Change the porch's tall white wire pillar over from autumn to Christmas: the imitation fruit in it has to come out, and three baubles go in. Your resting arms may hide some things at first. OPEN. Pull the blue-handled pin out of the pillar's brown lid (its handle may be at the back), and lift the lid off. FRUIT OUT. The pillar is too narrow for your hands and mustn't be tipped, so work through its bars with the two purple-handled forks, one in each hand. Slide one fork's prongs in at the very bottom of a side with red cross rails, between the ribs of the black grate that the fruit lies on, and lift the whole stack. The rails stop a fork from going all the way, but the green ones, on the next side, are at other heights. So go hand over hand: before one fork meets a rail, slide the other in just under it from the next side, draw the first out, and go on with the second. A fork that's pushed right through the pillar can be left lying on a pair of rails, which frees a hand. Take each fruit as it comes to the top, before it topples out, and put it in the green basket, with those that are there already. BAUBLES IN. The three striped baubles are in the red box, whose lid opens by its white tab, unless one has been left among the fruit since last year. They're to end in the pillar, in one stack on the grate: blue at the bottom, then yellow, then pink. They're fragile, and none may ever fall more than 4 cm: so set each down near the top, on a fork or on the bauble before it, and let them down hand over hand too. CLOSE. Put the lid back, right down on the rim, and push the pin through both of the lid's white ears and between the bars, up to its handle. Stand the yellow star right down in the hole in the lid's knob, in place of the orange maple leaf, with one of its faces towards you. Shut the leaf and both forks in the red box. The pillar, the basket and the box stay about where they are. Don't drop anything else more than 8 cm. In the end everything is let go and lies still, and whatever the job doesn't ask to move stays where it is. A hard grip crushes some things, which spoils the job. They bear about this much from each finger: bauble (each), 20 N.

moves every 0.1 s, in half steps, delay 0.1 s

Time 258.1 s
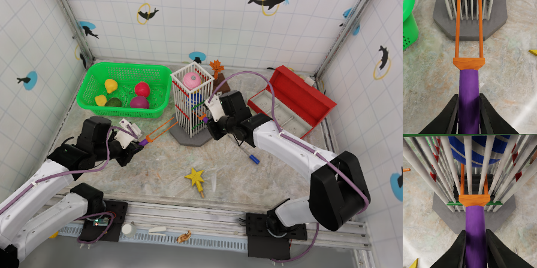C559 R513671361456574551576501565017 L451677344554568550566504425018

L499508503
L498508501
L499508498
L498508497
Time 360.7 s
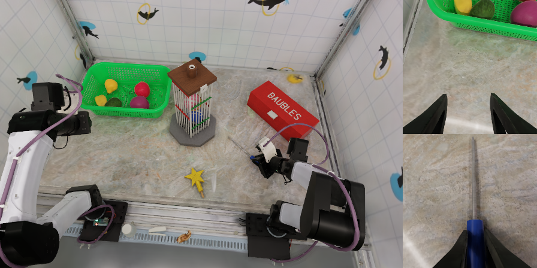C559 R558702341452571551575504566015 L407659354492581558599501512040

R479418466487510506500
R474416459485510507500
R470404455489512505500
R471394454490514504500
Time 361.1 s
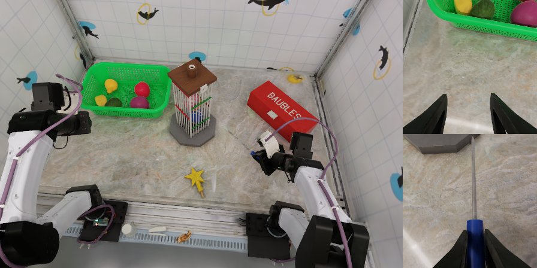C559 R555690339452571552577504564015 L407659354492581558599501512040

R472386459495516503500
R475382464497518502500
R473382472499518503500
R475378478503518501500
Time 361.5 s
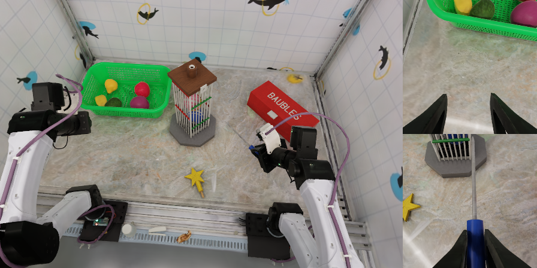C559 R548668334453568557579502562015 L407659354492581558599501512040

R474384485507516503500
R476390492508514502500
R481410496508512502500
R484422501508510502500
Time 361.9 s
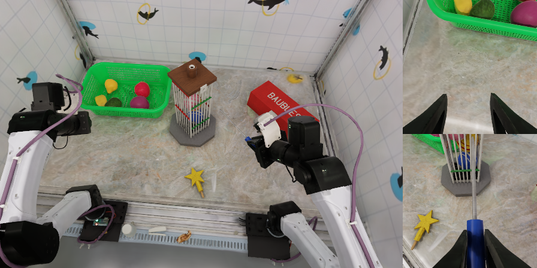C559 R542651331453564561579500561015 L407659354492581558599501512040

R485438507506508501500
R483444511504506500500
R486454516504504500500
R491464520
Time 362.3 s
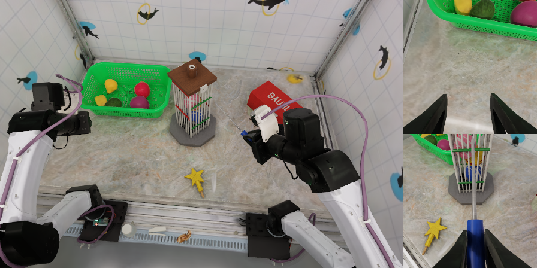C559 R536640330451562562578500562015 L407659354492581558599501512040

R497472521503504498500
R495472518
R493470519504500500500
R492470517
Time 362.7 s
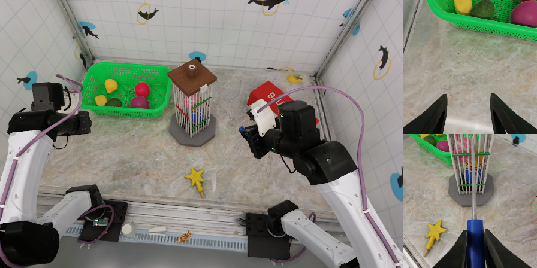C559 R535639333452564561579500562015 L407659354492581558599501512040

R492472514507500500500
R496474509507500500500
R500474507508500502500
R501472506508502502500
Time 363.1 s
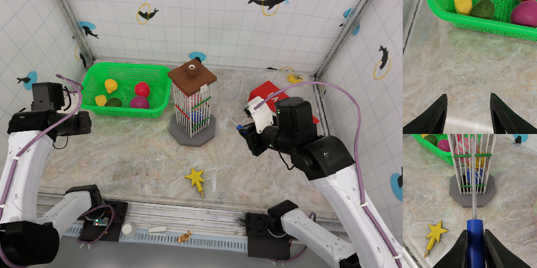C559 R533638334452565559578501563015 L407659354492581558599501512040

R501472506508502502500
R501474506508502502500
R501478506507502500500
R501488506
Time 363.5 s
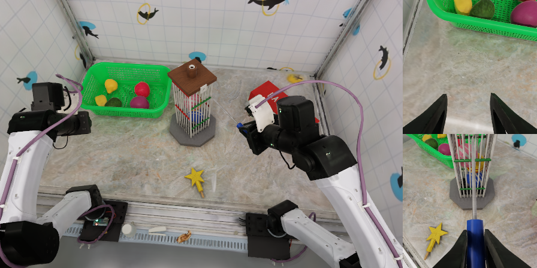C559 R533636334451563561578500563015 L407659354492581558599501512040

R500494504
hold
hold
hold
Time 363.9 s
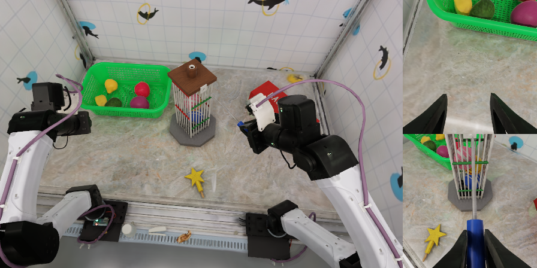C559 R534635334452562562579499562015 L407659354492581558599501512040

hold
R494500509498498501500
R488502515497498499500
R484500520496496498500
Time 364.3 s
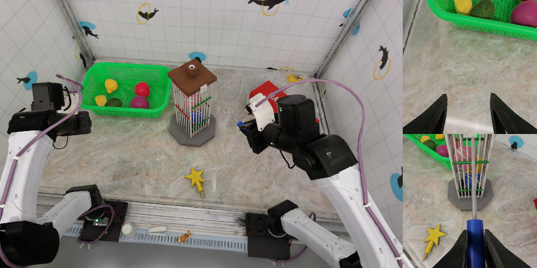C559 R533636335453563561579499562015 L407659354492581558599501512040

R482498521496496498500
R485492517
R489490512
R490492511
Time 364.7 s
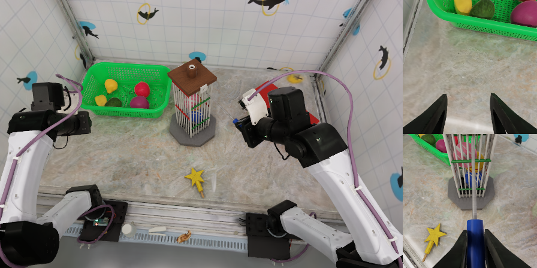C559 R531637338453567557578500563015 L407659354492581558599501512040

R492486510503498501500
R490488511
R491488513
R491490513501498502500
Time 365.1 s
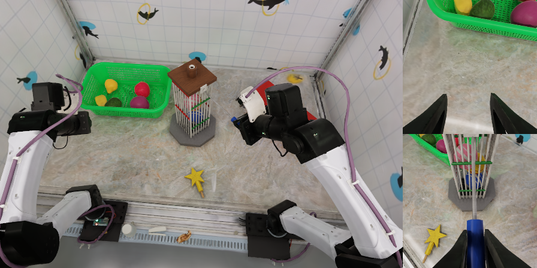C559 R530637340453568557577500563015 L407659354492581558599501512040

R490490514
R488490515500498500500
R487490517
R490488514
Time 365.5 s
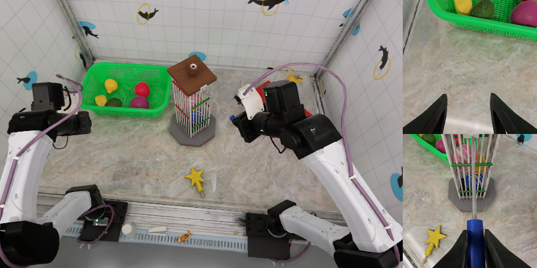C559 R529637341454569556577501563015 L407659354492581558599501512040

R488488515
R486484516
R488486515
R491486513
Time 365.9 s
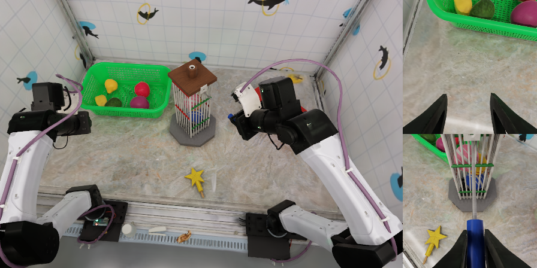C559 R528637343454570554577501564015 L407659354492581558599501512040

R494486509
R495486508
R495486508
R495486508
R495486508
R497488507
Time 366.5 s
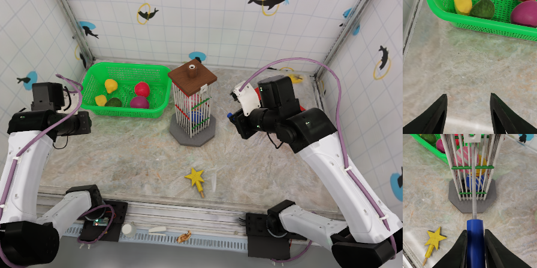C559 R527636343454570555577501564015 L407659354492581558599501512040

R498492504
R499496503
hold
hold
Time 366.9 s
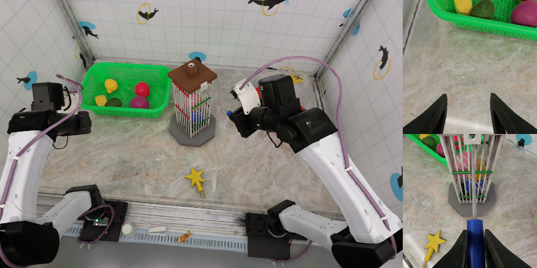C559 R527635344453568556577500564015 L407659354492581558599501512040

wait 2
R491498515
R479494530503500501500
R471494540
R468498539
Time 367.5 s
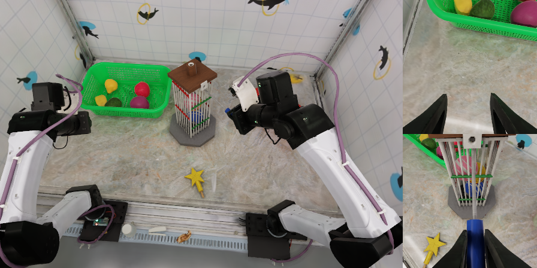C559 R525635347453568556577500564015 L407659354492581558599501512040

R470496538
R470496535
R472496534
R471498532
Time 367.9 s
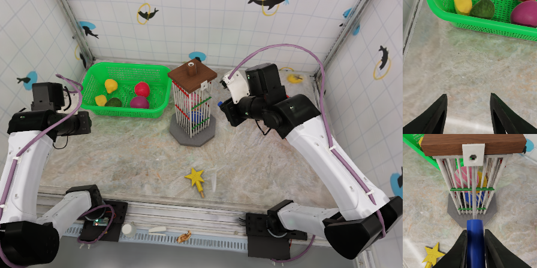C559 R520635353453568556577500564015 L407659354492581558599501512040

R477500527
R481502522
R486502518
R486500518
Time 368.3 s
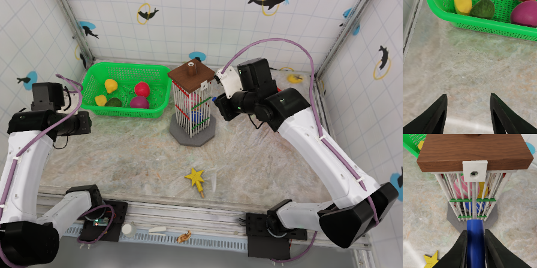C559 R516635357452567557577500564015 L407659354492581558599501512040

R486500518
R485500517
R483502515
R483502515
